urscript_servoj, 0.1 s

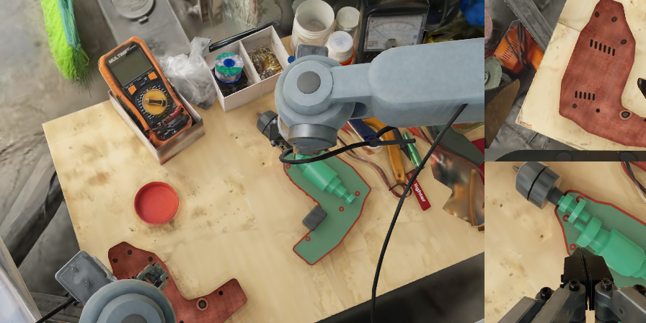R joints 7 47 -65 105 152 6 75, 426 -151 85, 13 -7 -99, -47 -88 0, 2. L joints -2 -32 70 -135 -132 -18 -83, 295 190 120, 27 12 -96, 40 -92 0, 100. Camera 124 73 1014, 32 -14 -94, -39 -92 0
servoj([0.1149, 0.8252, -1.1326, 1.8290, 2.6447, 0.1035, 1.3077]) # right
rq_move(250) # right
servoj([-0.0317, -0.5618, 1.2212, -2.3521, -2.3115, -0.3086, -1.4435]) # left
rq_move(3) # left

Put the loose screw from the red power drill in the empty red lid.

servoj([0.1216, 0.8892, -1.1324, 1.8035, 2.6423, 0.0878, 1.3184]) # right
rq_move(255) # right
rq_move(1) # left
